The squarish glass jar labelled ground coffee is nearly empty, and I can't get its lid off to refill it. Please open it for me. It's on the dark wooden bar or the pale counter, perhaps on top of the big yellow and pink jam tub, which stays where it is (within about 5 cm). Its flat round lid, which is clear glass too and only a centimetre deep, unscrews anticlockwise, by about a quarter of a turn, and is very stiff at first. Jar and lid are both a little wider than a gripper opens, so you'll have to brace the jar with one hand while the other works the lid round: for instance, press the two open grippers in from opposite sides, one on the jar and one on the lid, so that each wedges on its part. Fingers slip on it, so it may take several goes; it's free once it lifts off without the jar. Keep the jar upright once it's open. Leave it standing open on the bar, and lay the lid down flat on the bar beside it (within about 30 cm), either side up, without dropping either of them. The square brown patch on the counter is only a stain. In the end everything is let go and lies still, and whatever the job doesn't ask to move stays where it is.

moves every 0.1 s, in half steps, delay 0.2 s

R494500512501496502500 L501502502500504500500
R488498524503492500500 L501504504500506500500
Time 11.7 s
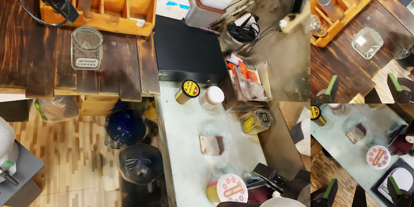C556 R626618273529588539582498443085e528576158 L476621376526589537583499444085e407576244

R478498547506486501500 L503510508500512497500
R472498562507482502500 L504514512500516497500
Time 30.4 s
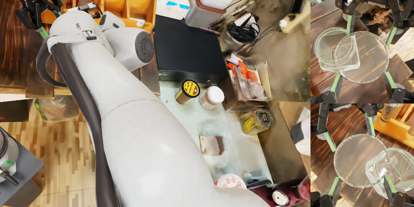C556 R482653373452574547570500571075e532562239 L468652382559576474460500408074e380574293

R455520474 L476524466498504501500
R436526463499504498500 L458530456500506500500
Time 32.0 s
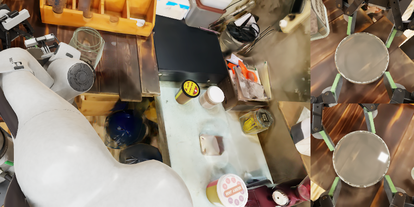C556 R462686366460578547576500565075e515578246 L448684377556578471454500411074e376578295

R485508509 L503518498
R485506509 L504516499
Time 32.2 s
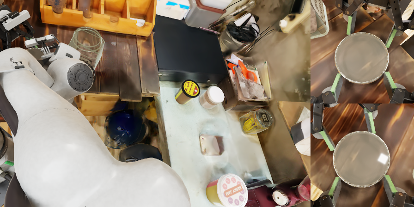C556 R461688367460578547576500565075e514579247 L447685377556578471454500411074e376578296

R487506510 L506516498
R489502509 L506510498
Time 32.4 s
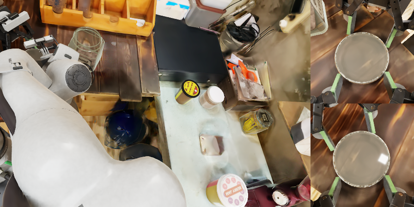C556 R461689367460578548576500564075e513580247 L447687378556578471454501411074e376578297

R488500507 L508508497
R489498506 L506508495
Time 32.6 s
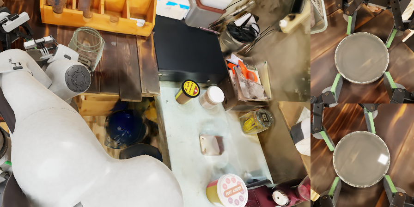C556 R461690367460578548576500565075e513581248 L447688378556578471454501411074e376579298

R489498506 L508508494
R491496505 L509504495
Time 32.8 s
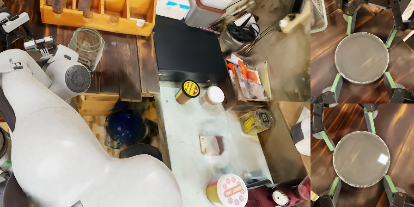C556 R460691367460578548576500565075e513581248 L447689378556578471454500411074e376579298

R491494505 L508502494
R491494505 L508502494
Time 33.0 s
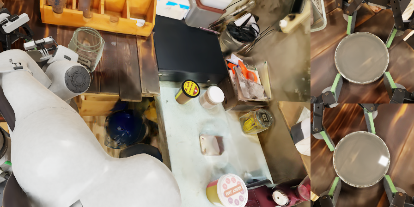C556 R460691368460578548576500565075e513581248 L447689378556578471454501411074e376579298

R491494505 L508502494
R491494505 L508502494
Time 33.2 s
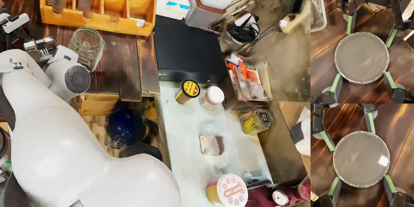C556 R460691368460578548576500564075e513581248 L447689378556578471454501411074e376579299

R491494505 L508502494
R491494505 L508502494
R491494505 L508502494
R491494505 L508502494
R491494505 L508502494
R491494505 L508502494
R491494505 L508502494
R491494505501502502510 L508502494499502498511
R492494503501502502510 L506502495499502498511
R496494501501500502509 L503500498497502500509
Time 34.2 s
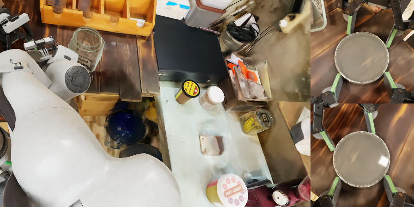C556 R460691368460578548577500564076e513582248 L447689378556578471453501412076e376579299

R508502494 L493498511
R515492486 L484490512
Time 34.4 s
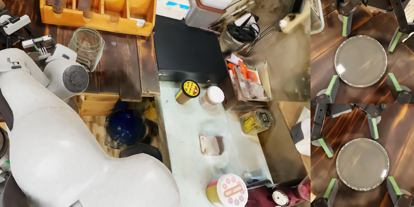C556 R459690368460578549577500564085e513582248 L448689378556578470453500412085e376579299

R515478481 L480482513
R522446470 L469448516
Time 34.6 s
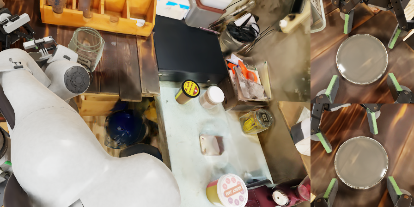C556 R460690368460578548577500564085e514581248 L446689379555578470453500412085e376579299

R529422465 L465420517
R524422466 L467420513
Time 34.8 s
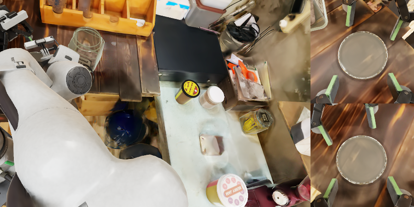C556 R462686366459577549577500564085e516576246 L444685380555578470453499412085e376578298

R519442472 L476440508
R510482487 L495472504
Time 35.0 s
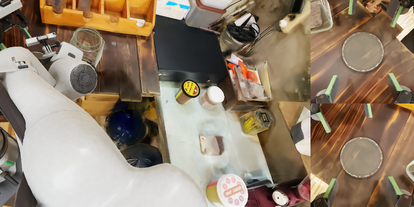C556 R464676362459577549576500564085e520571242 L440676382555578470453499412085e377578295

R505500494 L498488501
R503504498
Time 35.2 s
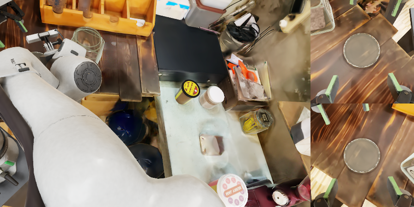C556 R465673361459577549577500564085e522568240 L439673383555578470453500412085e377577294

hold
hold
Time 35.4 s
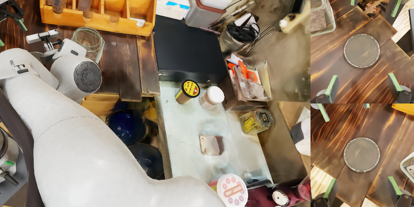C556 R466674361460578548577500564085e522568240 L439673383555578470452499412085e377577294

hold
hold
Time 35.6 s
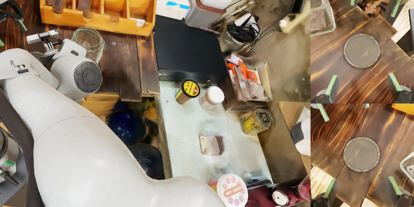C556 R466674361460578548577500564085e522568240 L439673383555578470453499412085e377577294

hold
hold
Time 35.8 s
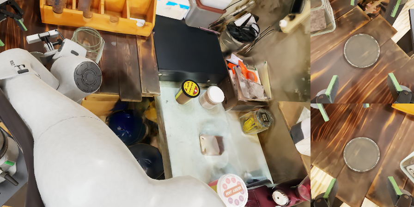C556 R466674361460578548577500564085e522568240 L439673383555578470453500412085e377577294

hold
hold
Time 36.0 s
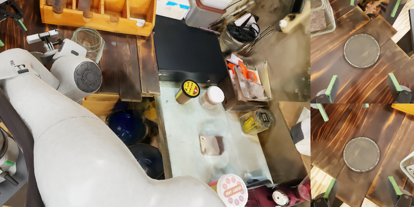C556 R466674361460578548577500564085e522568240 L439673382555578470453500412085e377577294

hold
hold
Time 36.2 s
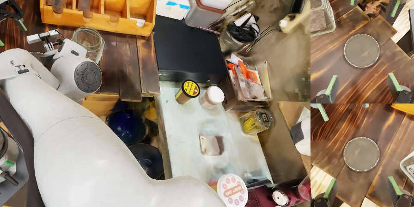C556 R466674361460578548577500564085e522568240 L439673382555578470453500412085e377577294

hold
hold
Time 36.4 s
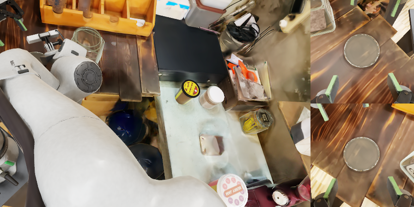C556 R466674361460578548577500564085e522568240 L439673382555578470453500412085e377577294

hold
hold
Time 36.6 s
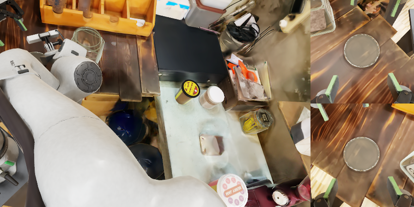C556 R466674361460578548577500564085e522568240 L439673382555578470453500412085e377577294

done
